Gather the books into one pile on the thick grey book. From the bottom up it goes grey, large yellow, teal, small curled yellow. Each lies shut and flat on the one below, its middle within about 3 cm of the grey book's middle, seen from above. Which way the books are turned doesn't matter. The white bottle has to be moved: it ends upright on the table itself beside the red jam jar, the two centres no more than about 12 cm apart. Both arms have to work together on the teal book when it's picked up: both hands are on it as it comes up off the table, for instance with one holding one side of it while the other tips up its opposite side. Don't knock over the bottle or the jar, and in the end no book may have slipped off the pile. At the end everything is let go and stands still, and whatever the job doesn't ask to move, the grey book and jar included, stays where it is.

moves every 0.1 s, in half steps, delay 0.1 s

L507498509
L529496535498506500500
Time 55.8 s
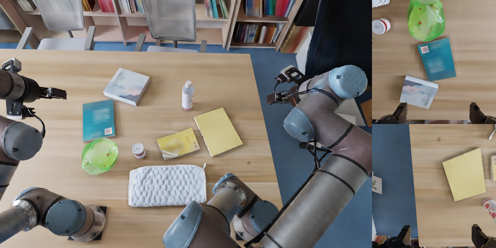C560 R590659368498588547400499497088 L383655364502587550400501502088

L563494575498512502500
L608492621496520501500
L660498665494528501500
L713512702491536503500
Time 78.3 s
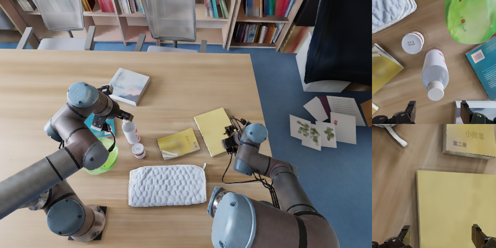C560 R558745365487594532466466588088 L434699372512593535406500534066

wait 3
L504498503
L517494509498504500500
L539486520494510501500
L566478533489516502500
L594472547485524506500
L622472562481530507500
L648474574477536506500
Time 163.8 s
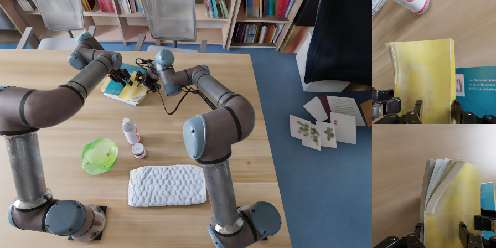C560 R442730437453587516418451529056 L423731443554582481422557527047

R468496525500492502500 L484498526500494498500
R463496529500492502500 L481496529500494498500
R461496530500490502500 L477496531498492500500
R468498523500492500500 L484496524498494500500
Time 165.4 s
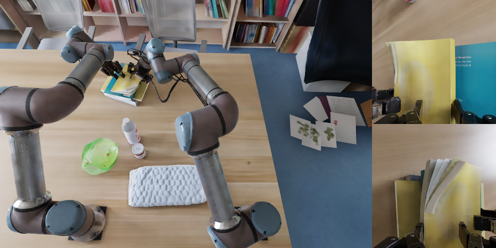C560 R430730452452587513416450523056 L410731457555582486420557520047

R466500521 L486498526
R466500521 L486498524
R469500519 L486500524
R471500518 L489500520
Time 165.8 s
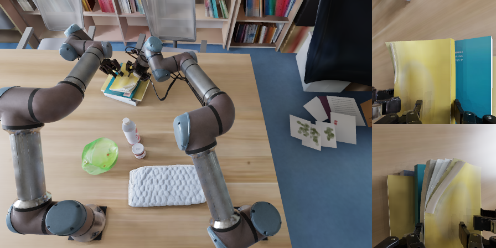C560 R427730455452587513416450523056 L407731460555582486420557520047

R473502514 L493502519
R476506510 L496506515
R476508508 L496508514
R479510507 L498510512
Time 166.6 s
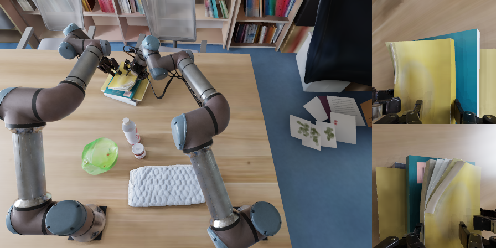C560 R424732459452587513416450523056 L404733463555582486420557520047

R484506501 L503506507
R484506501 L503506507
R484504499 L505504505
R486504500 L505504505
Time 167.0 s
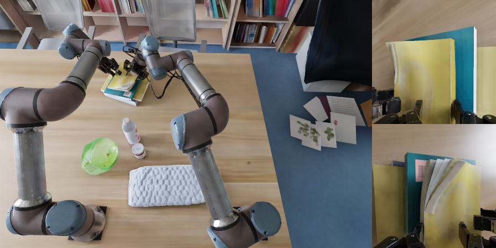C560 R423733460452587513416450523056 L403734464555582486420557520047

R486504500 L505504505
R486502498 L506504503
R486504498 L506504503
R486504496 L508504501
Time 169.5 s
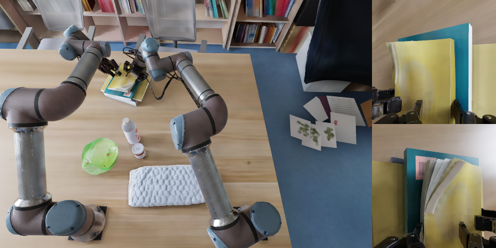C560 R422736461452587513416450522055 L402736465555582486421557521047

R517482493 L483484503
R521458495 L477466504
R521432495 L479438507
R519412495 L479418505
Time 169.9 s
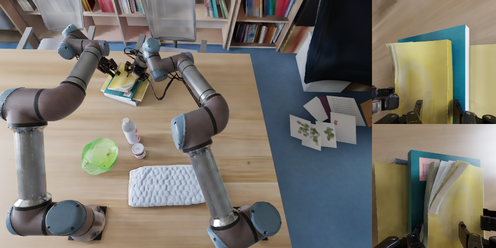C560 R423736460452587512416450522055 L401736465556582485421558521047

R519396495 L481402505
R517386495 L481390505
R515390496 L483396503
R513400496 L485404504
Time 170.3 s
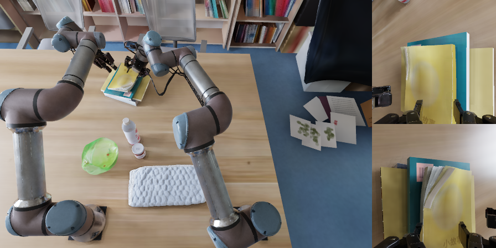C560 R426725459452587512416450522055 L398724466556582485421558520047

R511426498 L489432502
R506450499 L494458501
R504468499 L496476499
R502480500 L498488500
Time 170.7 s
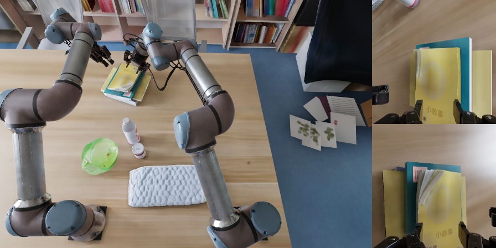C560 R427716459452587512416450522055 L397715467556582485421558521047

R500488500 L500494500
R500490500
R500492500
R500494500
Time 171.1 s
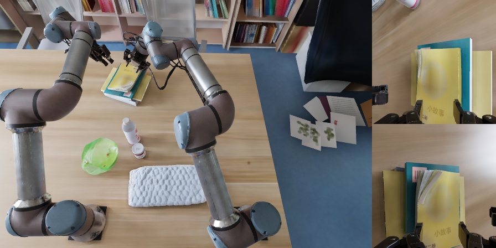C560 R427714459452587512416450522055 L397714467556582485421558521047

hold
hold
hold
hold
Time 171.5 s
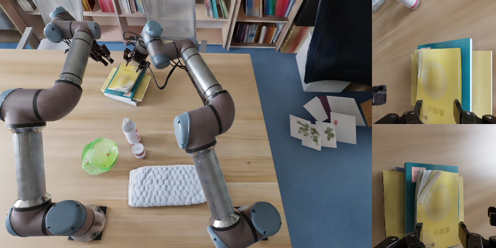C560 R428713459452587513416450522055 L397714467556582485421558521047

hold
hold
hold
hold
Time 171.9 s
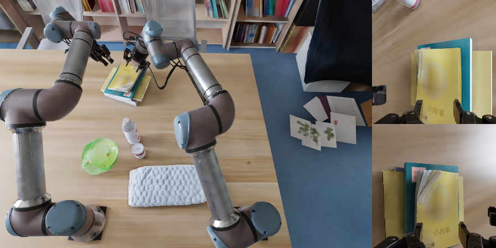C560 R427713459452587513416450522055 L397714467556582485421558521047

hold
hold
hold
hold
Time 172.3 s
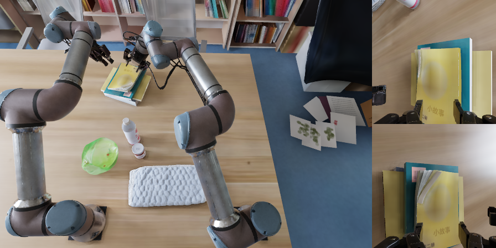C560 R427713459452587513416450522055 L397714467556582485421558521047

hold
hold
hold
hold
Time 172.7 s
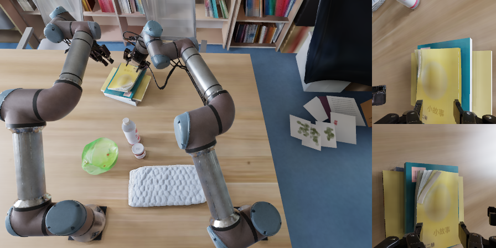C560 R427713459452587513416450522055 L397714467556582485421558521047

done
